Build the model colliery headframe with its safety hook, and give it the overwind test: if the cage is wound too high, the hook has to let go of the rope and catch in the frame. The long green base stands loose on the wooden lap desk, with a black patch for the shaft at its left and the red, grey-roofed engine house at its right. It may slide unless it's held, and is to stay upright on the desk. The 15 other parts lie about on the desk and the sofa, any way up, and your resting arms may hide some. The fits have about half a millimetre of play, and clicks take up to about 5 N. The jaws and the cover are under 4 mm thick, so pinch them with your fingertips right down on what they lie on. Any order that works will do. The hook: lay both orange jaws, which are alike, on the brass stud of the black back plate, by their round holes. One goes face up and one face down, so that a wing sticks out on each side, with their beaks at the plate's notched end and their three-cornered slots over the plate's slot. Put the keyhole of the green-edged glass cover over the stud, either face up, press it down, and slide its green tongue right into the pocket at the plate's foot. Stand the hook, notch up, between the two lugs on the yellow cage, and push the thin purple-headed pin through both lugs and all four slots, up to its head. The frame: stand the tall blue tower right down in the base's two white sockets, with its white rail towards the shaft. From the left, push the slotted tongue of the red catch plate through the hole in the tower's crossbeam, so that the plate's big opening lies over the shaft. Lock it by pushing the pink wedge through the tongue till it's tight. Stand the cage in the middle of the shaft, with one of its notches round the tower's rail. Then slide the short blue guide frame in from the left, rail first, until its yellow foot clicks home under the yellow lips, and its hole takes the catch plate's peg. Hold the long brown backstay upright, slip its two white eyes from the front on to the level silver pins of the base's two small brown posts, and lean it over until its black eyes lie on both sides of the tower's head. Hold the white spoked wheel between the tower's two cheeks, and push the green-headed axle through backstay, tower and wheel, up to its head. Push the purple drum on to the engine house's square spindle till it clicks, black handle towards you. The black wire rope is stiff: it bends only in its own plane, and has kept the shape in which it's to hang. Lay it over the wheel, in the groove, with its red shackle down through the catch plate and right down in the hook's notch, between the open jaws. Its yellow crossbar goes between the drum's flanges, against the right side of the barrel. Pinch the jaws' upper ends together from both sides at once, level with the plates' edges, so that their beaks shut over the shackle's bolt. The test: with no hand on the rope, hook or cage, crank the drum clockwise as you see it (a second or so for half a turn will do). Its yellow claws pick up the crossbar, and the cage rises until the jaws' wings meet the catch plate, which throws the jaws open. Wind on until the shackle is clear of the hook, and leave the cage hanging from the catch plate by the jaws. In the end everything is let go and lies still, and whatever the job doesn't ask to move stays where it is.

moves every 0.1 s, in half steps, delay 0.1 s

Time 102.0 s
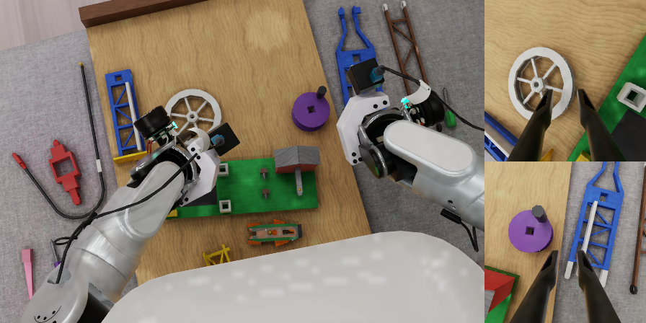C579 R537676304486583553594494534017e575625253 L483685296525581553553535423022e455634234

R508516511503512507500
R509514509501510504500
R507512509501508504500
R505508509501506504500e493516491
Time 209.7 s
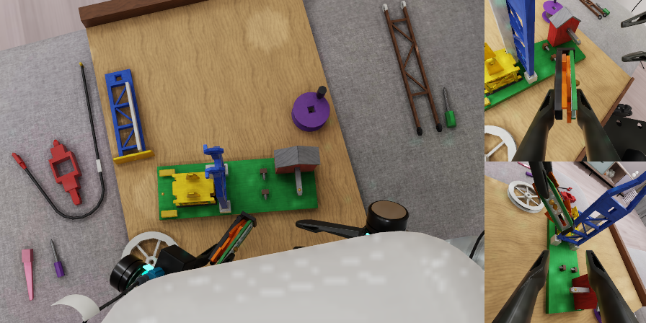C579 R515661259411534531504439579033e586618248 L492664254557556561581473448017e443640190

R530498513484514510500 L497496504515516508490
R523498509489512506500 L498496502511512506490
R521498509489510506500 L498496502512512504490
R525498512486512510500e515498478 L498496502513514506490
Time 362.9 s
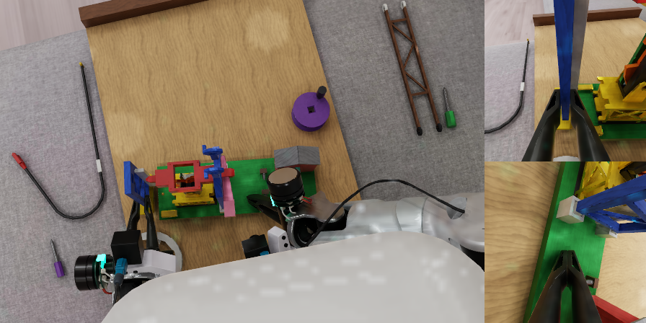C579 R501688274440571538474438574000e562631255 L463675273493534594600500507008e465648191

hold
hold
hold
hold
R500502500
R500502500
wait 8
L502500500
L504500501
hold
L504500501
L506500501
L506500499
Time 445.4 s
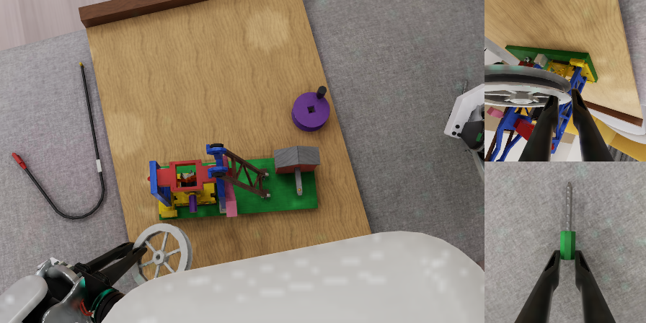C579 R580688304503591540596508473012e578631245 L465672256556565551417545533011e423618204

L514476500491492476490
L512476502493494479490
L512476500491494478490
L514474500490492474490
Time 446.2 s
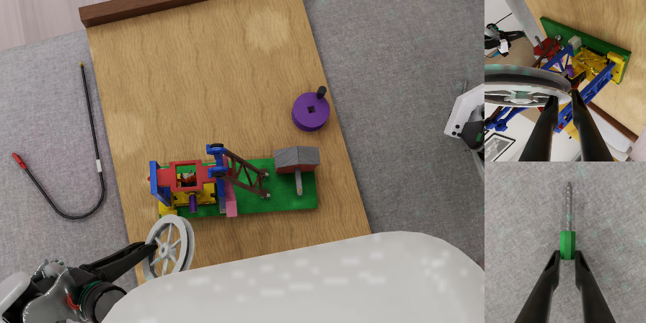C579 R580688304503591540596508473012e578631245 L470662256570550550435574517011e422616204

L512480502493494479490
L512474502490492474490
L510478501491494478490
L508480501491494478490
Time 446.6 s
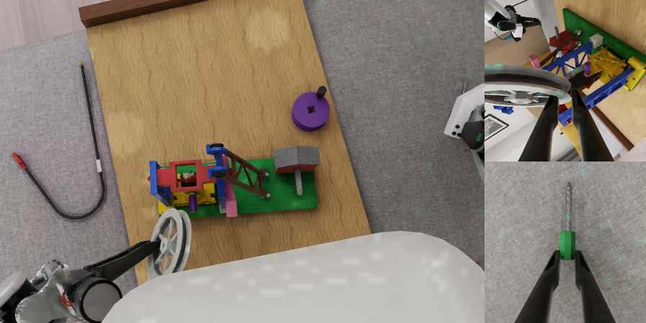C579 R580688304503591540596508473012e578631245 L473657256575541551448585508011e422616203

L512476502490494472490
L510482501493496479490
L510480503491494478490
L510474503488492470490
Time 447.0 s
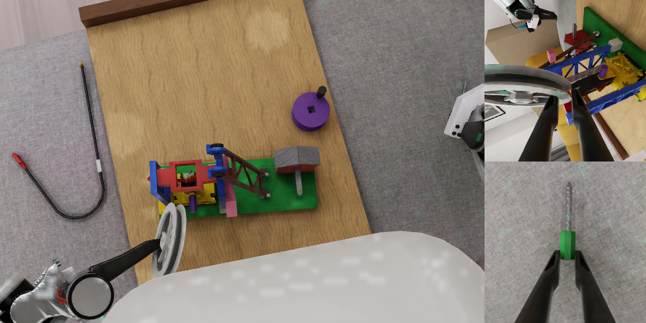C579 R580688304503591540596508473012e578631245 L475653257579531552463593501011e422616203

L508482501493496479490
L508484503493496479490
L509476505488494470490
L508484503493496481490
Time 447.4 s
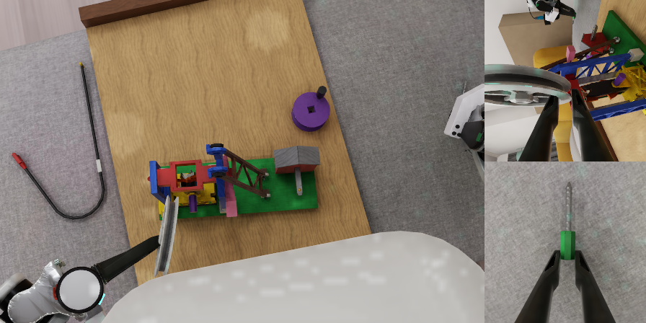C579 R580688304503591540596508473012e578631245 L476648257582520554481598493011e423617203

L508482503493496481490
L510474503488494470490
L506482501493496479490
L506484503493496479490
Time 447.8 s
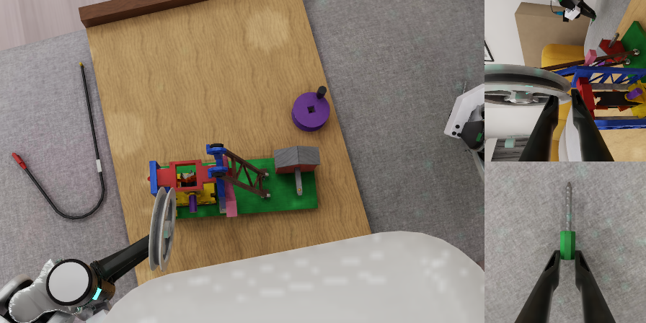C579 R580688304503591540596508473012e578631245 L478644258582510556498599485011e423618203

L509476505486494470490
L511472506485494465490
L512472504487494466490
L510474503485494465490
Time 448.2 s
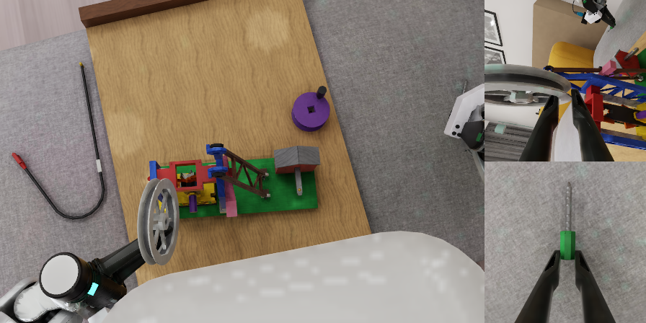C579 R580688304503591540596508473012e578631245 L479639259581498559520595477011e424619203

L507474505485494465490
L507474505485494465490
L509474505485496465490
L507476505485496465490
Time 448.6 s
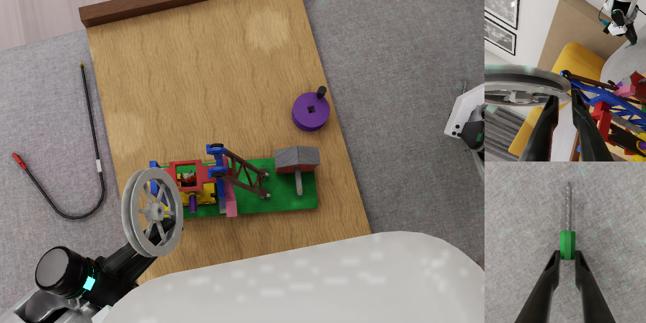C579 R580688304503591540596508473012e578631245 L481634260576485564544584468011e425622203

L507476505485496465490
L505476507485496465490
L505478507485498465490
L505478507483498465490
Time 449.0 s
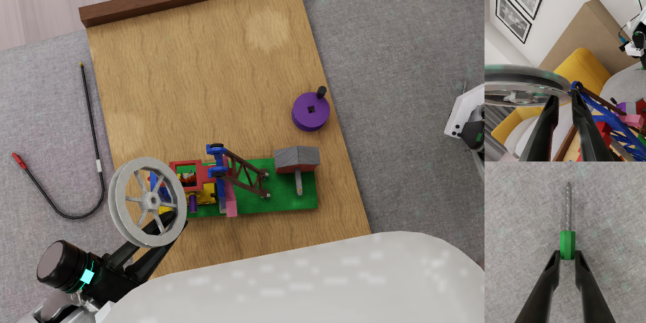C579 R580688304503591540596508473012e578631245 L482629262568474568564565460011e426624203

L505478505483498465490
L505478505483498465490
L505480507483498465490
L505480507483498465490
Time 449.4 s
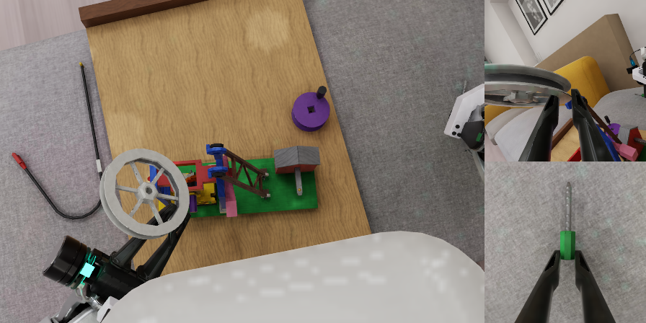C579 R580688304503591540596508473012e578631245 L483625263560467573579541454011e428627203

L503480507483498467490
L503480507483498467490
L503482507483500467490
L505482507481502467490
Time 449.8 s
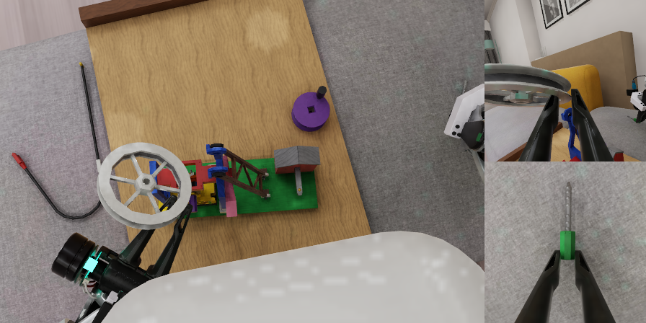C579 R580688304503591540596508473012e578631245 L484621265550463578586515451011e430631203

L505484509481502467490
L503484509483502467490
L503484507483502467490
L503484507481504467490
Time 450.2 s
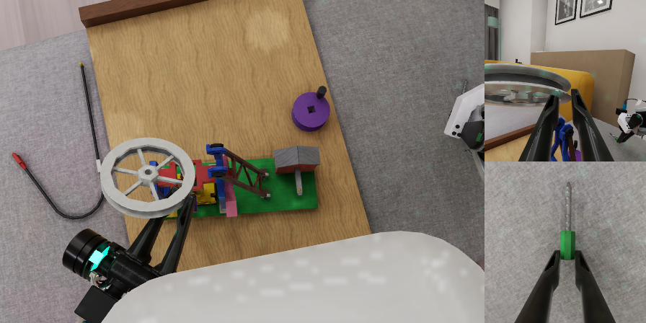C579 R580688304503591540596508473012e578631245 L484618266543463583585486450011e433634204

L503486507481504467490
R491496495501500506490 L503488507484504471490
R479490489502500510490 L503490507486504474490
R482490487500500510490 L501492504487504478490
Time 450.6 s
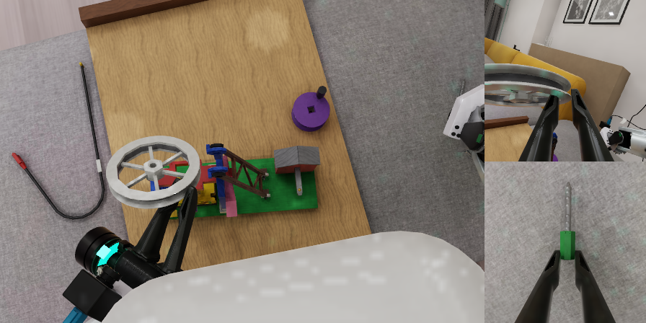C579 R578688304501591541596512473012e579631244 L485616268538466586578461451011e436637204

R482490487500498512490 L501492504490502484490
R480488487502498514490 L501494504494502487490
R478488485502498514490 L500494502494502487490
R478488485500500512490 L500494502494502489490
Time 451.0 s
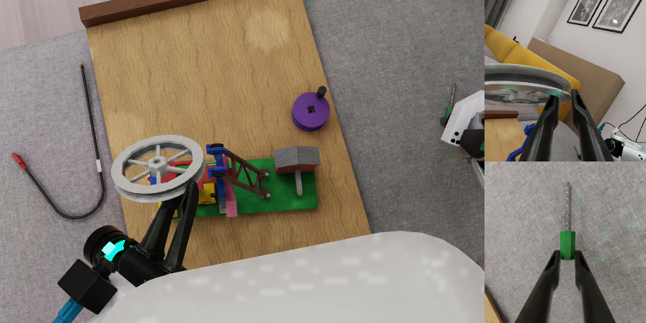C579 R574685301491590542594521475012e582631240 L485614269535468588572449452011e438638204

R480488487500500512490 L502496502494502489490
R483490489502498510490 L502496502496502489490
R484490487502498510490 L500496502494502489490
R480488487502498514490 L499496504494504489490
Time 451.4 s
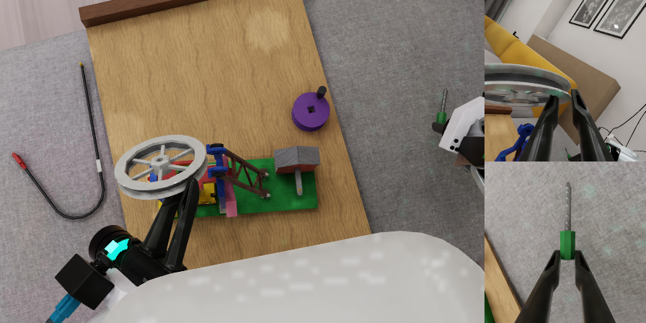C579 R569683299483589543592529476012e584631237 L486614269535469589567442453011e440639204

R478486487502500514490 L499496504494504489490e515512494
R478486487502500512490 L502496502494502489490e517512494
R478488487500498512490 L502496502494502487490
R483490489500498510490 L502496502493502491490
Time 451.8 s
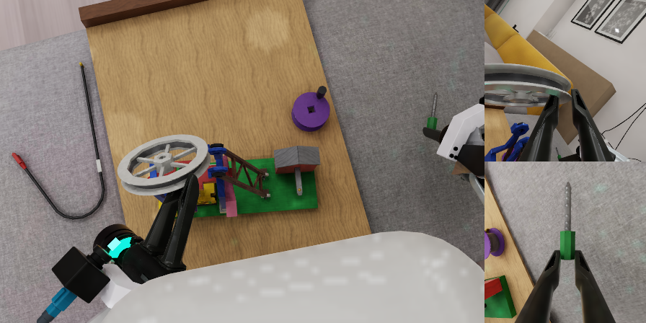C579 R565680296474586544589539477012e586631234 L486613270534471589560434455011e442641204

R483490489502500512490 L500496502495504491490
R480488487502500512490 L500494502496504489490
R476488486502498514490 L499496504494504489490
R478488487502498514490 L501496504492504489490
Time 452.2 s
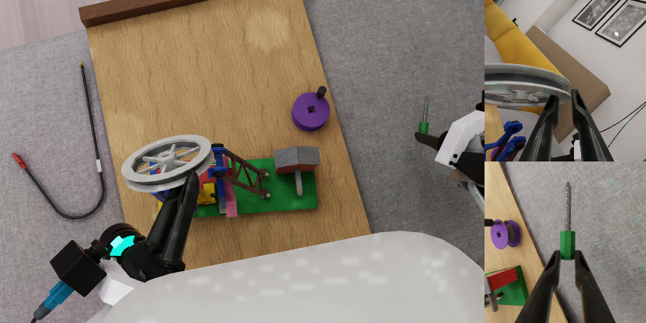C579 R560677294466583545585547478012e587631232 L486612270535472590554428457011e443642204

R478488487502498514490 L502496502494502489490e517510496
R481490489500498510490 L500496502496502489490e517510496
R479490489502498510490 L500498502496504489490
R478488487502500514490 L502496502494504489490
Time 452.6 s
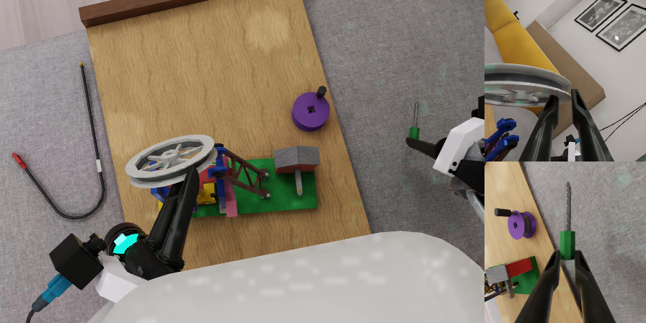C579 R556675291458579545581555480012e587631229 L486612271535474590547422459011e446643204

R476488486502500514490 L502496502494504489490
R478486487502498514490 L499496504494504489490
R476486486502498514490 L499496504494504489490
R481490489502500510490 L500496502495504491490
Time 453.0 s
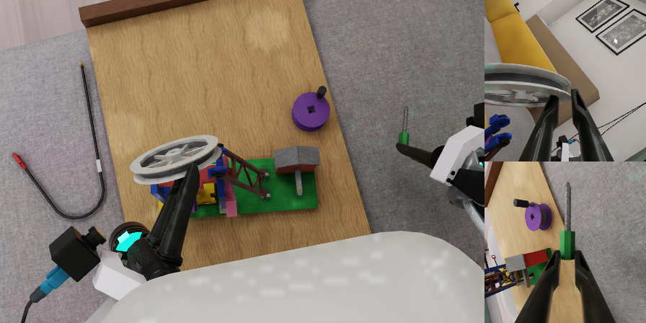C579 R551672288450573546575563481012e587632226 L487612272536476590540417462011e447644204

R481490489500500512490 L500496502495504491490
R478488487500498514490 L502496502496504489490
R476486486502498514490 L502496502496504487490
R478486487502498514490 L499498504494506489490
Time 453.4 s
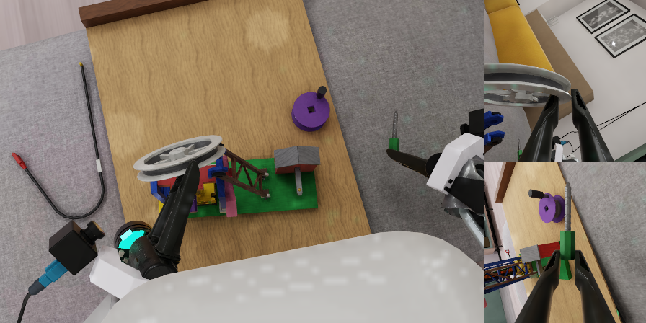C579 R547670286443568546569570482012e587633224 L487611272537476590532413464011e449645205

R478486487502498514490 L499498504494506489490
R481490489502500510490 L499498504495504491490
R481490489502500512490 L501498504495504491490
R477488489502498514490 L499498504494504489490
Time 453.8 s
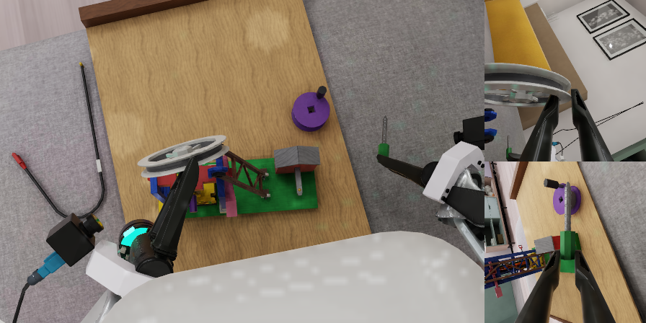C579 R543667283437562547563576484012e587634221 L487611273539477589524409466011e450645205

R476486486502498514490 L499498504494504489490
R476486486502500514490 L502498502494506489490
R478486487502500514490 L502500502494506489490
R481488489502498512490 L499500504495504491490
